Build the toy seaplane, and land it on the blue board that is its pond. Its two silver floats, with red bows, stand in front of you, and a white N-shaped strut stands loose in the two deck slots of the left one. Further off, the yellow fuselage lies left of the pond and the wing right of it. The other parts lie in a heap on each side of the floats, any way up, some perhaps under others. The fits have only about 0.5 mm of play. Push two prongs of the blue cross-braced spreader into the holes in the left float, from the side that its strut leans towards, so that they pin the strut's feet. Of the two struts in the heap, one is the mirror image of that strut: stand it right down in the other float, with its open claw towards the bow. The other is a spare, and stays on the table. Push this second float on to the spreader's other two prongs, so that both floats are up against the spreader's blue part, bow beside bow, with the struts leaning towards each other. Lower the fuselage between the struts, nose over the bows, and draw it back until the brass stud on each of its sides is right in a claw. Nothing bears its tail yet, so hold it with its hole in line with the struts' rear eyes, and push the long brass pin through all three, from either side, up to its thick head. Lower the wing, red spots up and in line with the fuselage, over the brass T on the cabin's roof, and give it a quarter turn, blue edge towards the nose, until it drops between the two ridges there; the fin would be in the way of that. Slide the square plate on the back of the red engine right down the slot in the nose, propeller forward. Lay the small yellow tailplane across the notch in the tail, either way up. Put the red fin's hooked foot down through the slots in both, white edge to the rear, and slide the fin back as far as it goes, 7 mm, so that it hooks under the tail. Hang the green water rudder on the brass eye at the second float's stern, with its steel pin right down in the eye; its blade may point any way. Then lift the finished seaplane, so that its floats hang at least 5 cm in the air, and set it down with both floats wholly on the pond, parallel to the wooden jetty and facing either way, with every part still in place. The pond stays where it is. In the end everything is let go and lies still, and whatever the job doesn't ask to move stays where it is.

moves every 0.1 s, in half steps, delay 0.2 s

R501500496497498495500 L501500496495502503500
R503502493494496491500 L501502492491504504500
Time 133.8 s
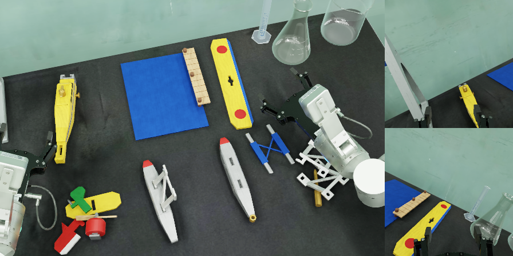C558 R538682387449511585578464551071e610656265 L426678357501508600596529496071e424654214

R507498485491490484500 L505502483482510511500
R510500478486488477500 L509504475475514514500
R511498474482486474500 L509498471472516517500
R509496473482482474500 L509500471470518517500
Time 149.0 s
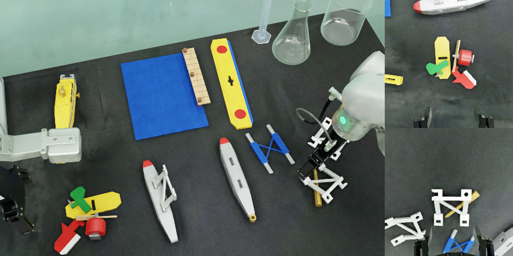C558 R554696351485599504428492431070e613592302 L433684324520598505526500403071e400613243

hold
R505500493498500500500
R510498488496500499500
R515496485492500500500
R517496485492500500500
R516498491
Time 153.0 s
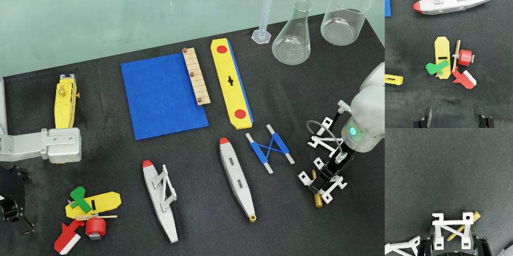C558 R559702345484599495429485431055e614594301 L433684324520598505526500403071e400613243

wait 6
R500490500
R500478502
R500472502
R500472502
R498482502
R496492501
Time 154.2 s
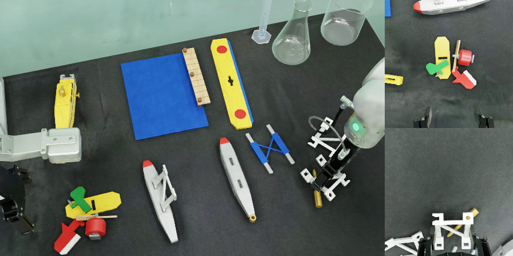C558 R560698345485599495429486431055e615592301 L433684324520598505526500403071e400613243

R498498500
R498498502
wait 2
R496494501501504504490 L507492503500496498500
R492492500502508509490 L517486505501492494500
R484484501503514519490 L536470513502484488500
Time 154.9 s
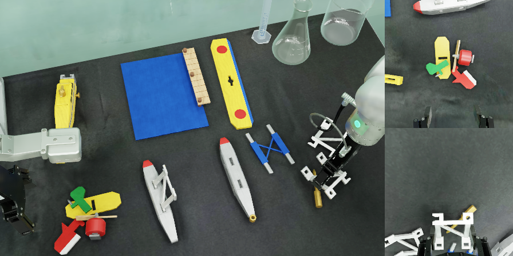C558 R559697346484599495429485431055e616592300 L433684324521598505526500404071e400613243

R478478500503518527490 L550460517501476482500e497478506
R479476502503520529490 L557456521500474480500e497474507
R480476500501522527490 L549456519499474484500
R488486500501514518490 L534470513500484488500
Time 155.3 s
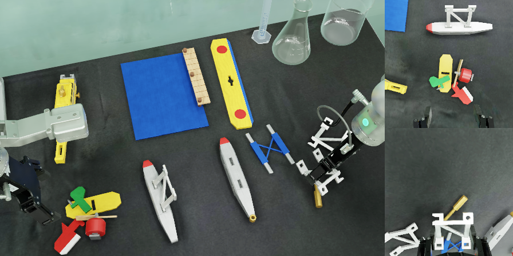C558 R555693346470595499425476438055e621593296 L442678326530595509539496408071e400612244

R488486498501514518490 L538470513501486486500
R482482499501518525490 L548464517497478481500e501492506
R486486497501514518490 L538472513498484487500e499486506
R486486497501514518490 L532472512498484489500
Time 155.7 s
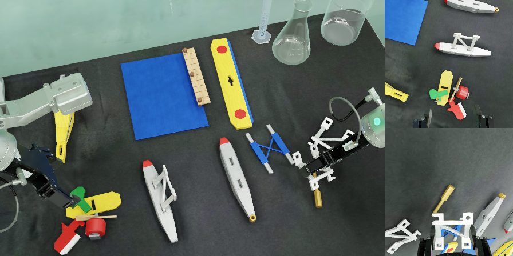C558 R552689346455589505423464447055e626594291 L450670329539591513552490415071e400610245

R480480500501518525490 L548462515497478481500
R488488498501514516490 L536472513499486486500
R488488498501514518490 L537472511497486485500
R480480500501518525490 L548462515493478480500e508510510
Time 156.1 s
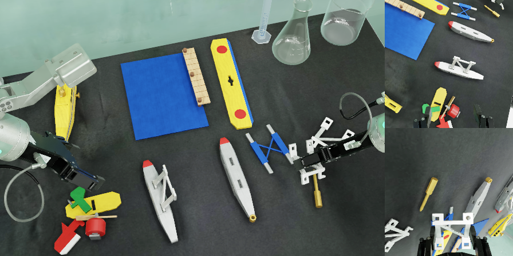C558 R548686347443582512424453456055e631596286 L458664332547587517561482423071e401610246

R488488498499514518490 L538470513497486485500e505504507
R487486495499514518490 L536472513497486485500
R480480500501520525490 L546460517495480481500
R487488495501514518490 L537472511497486485500
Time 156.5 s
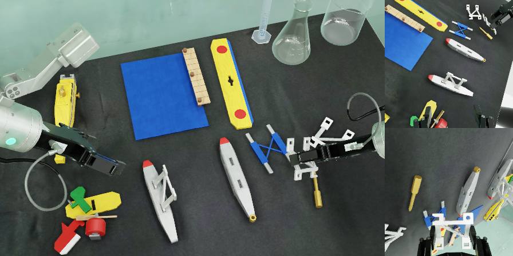C558 R545682347434573519426443463055e634597282 L466658335554581520567472432071e402613248

R489488494499512518490 L539472511495486483500
R482480501500518524490 L548464517492480478500
R486488497499514518490 L528474513494488489500
R487488495499512518490 L532474512494488487500e504492511
